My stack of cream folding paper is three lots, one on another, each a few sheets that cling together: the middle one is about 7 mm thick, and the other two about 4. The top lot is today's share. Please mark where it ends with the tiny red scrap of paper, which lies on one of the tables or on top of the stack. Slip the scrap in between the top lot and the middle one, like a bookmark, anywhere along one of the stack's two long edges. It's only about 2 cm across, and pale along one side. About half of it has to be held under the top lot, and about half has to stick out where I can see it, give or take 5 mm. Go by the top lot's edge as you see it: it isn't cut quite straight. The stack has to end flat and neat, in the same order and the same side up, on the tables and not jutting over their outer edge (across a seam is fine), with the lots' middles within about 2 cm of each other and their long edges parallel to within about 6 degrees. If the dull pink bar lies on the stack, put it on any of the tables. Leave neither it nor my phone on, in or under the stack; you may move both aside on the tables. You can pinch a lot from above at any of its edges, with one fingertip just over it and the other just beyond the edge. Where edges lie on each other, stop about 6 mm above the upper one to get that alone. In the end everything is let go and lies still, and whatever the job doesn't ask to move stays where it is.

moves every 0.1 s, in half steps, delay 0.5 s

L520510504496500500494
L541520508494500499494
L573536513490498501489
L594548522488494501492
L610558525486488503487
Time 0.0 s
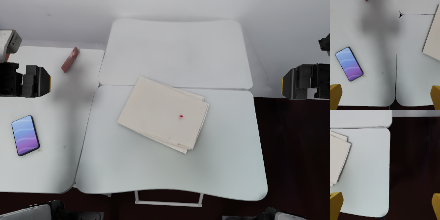C561 R582599316500588547600502497094 L422601319501590543600499499094

L616564528484484502490
L620566528484482502485
L620566530484480502489
L622564530484480502484
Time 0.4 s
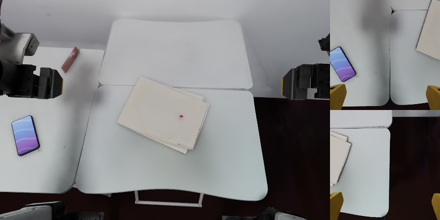C561 R582599316500588547600502497094 L429603319503592540600498496084

L627558533488480501488
L631548539492482499483
L633546539492484497488
L633554537490486497487
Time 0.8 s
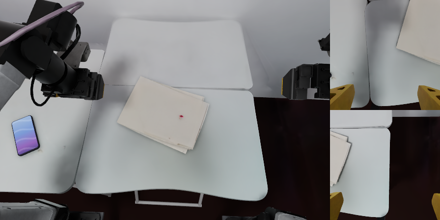C561 R582599316500588547600502497094 L453616323503596528600499494064

L632562531488486499492
L630572527486488497500
L628578525486490495500
L615580520486492495500
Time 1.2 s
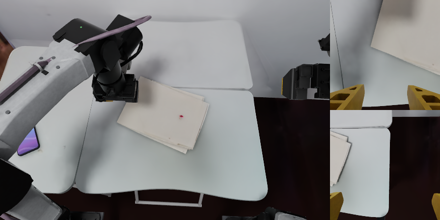C561 R582599316500588547600502497094 L474629327499599516600501498042

L601580514486492495500
L581568510489494493500
L567560509491494493500
L552540505495496493500
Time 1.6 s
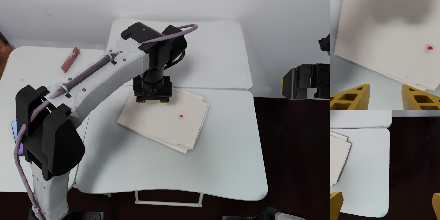C561 R582599316500588547600502497094 L495642333497600508600503502032

L542528502499498494500
L530512499
L522502498
L520500500
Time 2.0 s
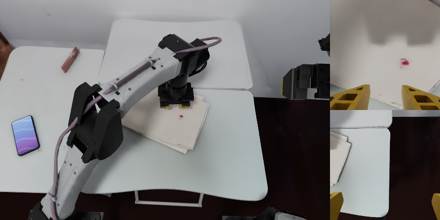C561 R582599316500588547600502497094 L509657336497600500600503505032

L518500500
L518500500
L518500500
L514500499
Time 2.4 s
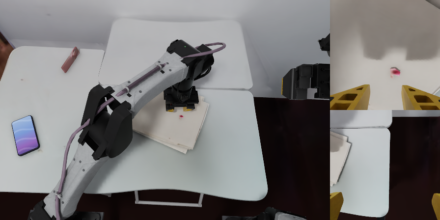C561 R582599316500588547600502497094 L513661336497600498600504506032

L508502499
L504502500
hold
hold
hold
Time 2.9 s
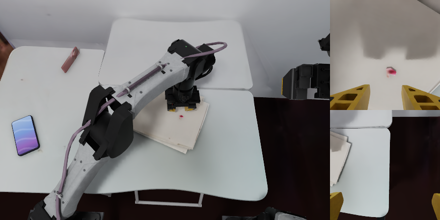C561 R582599316500588547600502497094 L514661336498600499600502506032

hold
hold
L502510496
L503522492500498500500
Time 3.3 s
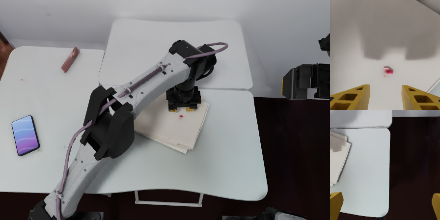C561 R582599316500588547600502497094 L515662336498600498600502506032

L499534486498496504500
L492536479495494506500
L493528485498494504500
L489526485496496504500
L491516489
L491514489
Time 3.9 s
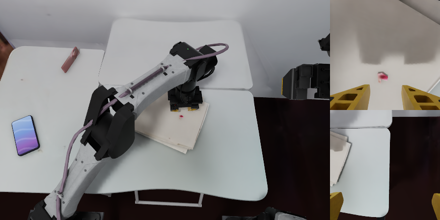C561 R582599316500588547600502497094 L517664337500600500600500506032

L491510491
L489508489
L491504489
L491504489
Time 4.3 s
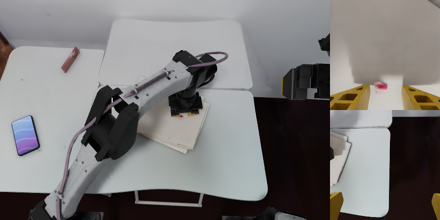C561 R582599316500588547600502497094 L517670336499600499600501508032

L491502489
L491502491
L491502489
L491502489
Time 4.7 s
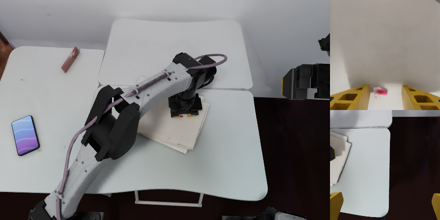C561 R582599316500588547600502497094 L517671336499600499600501509032

L491502491
L491502491
L493502491
L493502493
L494502495
L496502496
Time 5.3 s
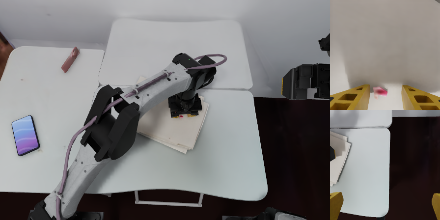C561 R582599316500588547600502497094 L517671336500600500600500509032

L496502498
L496502498
hold
hold
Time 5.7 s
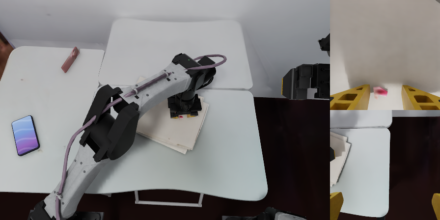C561 R582599316500588547600502497094 L516671335499600500600501509032

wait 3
L500502500500498500495
L500502500500498500495
L500502500500500500490
L502500502500500500490
L502502502500500500490
L504500504502500500490
L504502504502500498492
L506502505502500498493
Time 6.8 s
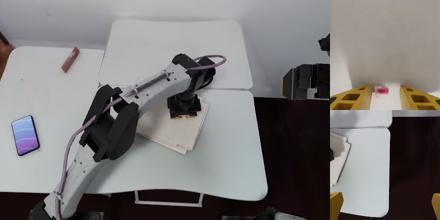C561 R582599316500588547600502497094 L516671335499600499600501509028

L504502504502500500495
L502500502502500500495
R490508501500502500500 L506492505502500498505
R478514502500506500500 L506482505504500496500
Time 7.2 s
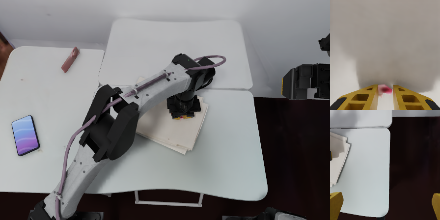C561 R582599316500588547600502497094 L515671334498600498600502509013

R461522504500510500495 L509470507507500493500
R453522503502514498495 L509458509509500491500
R443528502502520498490 L506438503509500493500
R438536502502524498490 L500416498509502493500
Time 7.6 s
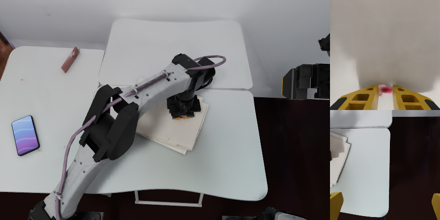C561 R582599316500588547600502497094 L515671334498600498600502509013

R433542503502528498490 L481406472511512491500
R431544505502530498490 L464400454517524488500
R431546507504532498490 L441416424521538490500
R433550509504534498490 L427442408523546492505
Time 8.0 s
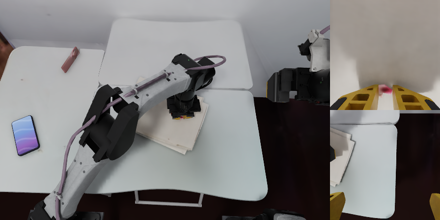C561 R574605317499589545600502498088 L515671334498600498600502509013

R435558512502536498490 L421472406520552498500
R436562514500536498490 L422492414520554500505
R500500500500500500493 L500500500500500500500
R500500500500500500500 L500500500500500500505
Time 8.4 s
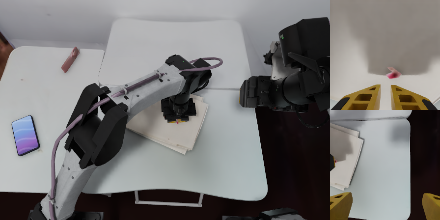C561 R560613318503590543600501493072 L510665327498600498600502504009

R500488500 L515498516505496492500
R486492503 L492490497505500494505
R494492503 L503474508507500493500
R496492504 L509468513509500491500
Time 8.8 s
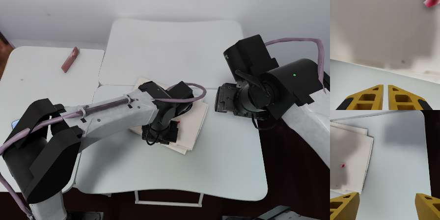C561 R548623319507591541599500483057 L498664310500600503599501483003

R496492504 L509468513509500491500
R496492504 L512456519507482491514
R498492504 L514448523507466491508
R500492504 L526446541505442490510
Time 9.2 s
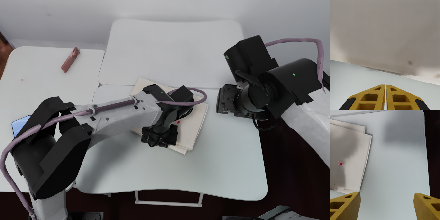C561 R548623318507591540599499485055 L497668309497600500599503484000

R500494502 L539446554503426490505
R500494502 L549460573501410490515
R500494502 L550488579497402494511
R502494502 L545506571492398495512
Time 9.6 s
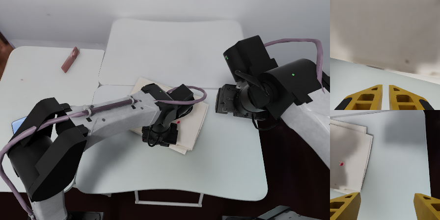C561 R548623318507591541599499485055 L498666310499600502599502487007

R500494502 L542508566492398495507
R500494502 L537506556495404493500
R500494502 L531506551497410494500
R500494502 L520508538496432498500
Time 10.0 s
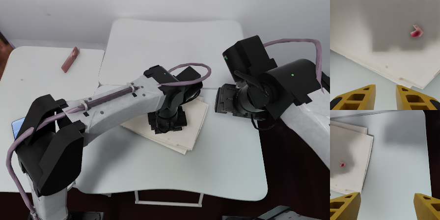C561 R548623318507591541599499484055 L504656317502600505598497521022

R500496502 L515512532496450498500
R500496502 L508512521496470500500
R500496500 L503512514498482500500
R500496500 L499512510498490502500
